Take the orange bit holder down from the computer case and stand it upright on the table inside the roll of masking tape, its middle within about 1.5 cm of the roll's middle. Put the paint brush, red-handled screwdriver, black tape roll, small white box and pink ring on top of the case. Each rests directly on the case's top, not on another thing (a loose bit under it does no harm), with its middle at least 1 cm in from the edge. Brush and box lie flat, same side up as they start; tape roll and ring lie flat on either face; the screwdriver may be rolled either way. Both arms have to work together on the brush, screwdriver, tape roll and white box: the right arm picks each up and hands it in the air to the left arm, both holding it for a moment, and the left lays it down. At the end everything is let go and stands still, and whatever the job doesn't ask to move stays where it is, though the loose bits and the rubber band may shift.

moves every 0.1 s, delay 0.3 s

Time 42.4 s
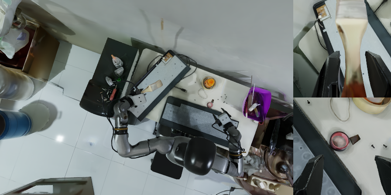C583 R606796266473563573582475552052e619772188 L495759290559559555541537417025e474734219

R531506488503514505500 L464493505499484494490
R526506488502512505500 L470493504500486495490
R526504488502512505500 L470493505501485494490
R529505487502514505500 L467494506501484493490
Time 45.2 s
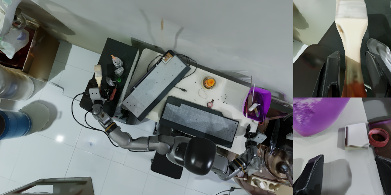C583 R663805243536546581591502459052e608778180 L434765300489546588599500513025e473741228

R499500497 L502502501
R499501497 L502501501
R499501497 L502501501
R499500498 L501501501
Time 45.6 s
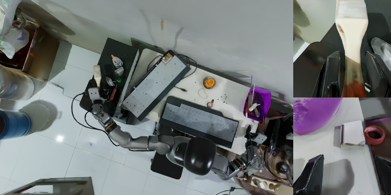C583 R664805242537547580590502457052e608778180 L433766300487546588599499516025e473741229

L502500501
hold
hold
hold
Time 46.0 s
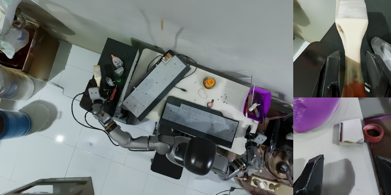C583 R664806242537547580590501457052e608778180 L433766300486547587599499516025e473741229

hold
R506506508499499500490 L499508502
R511512514499498500490 L498515505
R512516514499498501495 L498518505
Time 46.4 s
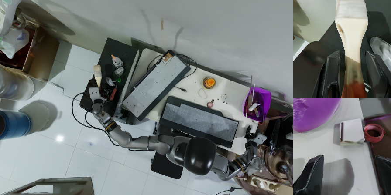C583 R664805242537547580591501458052e608778180 L434766300487548587599499515025e473741229

R508515507 L497514502
R505510506 L499513502
R504505507 L499513502
R503503507 L500512503
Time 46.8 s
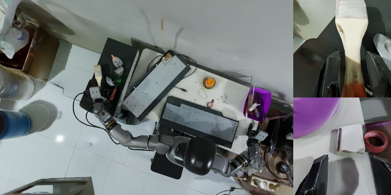C583 R667808246536547581591500460043e611778185 L433770301487547587599498516025e473743231

R502502504 L498509500
R502502505 L498507499
R503501507 L499506500
R503500508 L500506501
